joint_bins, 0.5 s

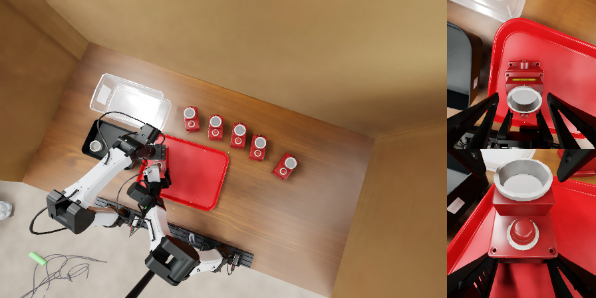R joints 68 121 68 -2 33 36, 255 160 20, 67 26 -70, 36 -93 1, 67. L joints -9 105 78 -63 -1 -31, 327 191 83, -1 1 -100, 35 -94 -2, 76. Camera 365 -132 944, 10 4 -99, 34 -94 0

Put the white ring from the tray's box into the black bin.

128 128 128 128 128 128 70 128 128 128 128 128 128 209
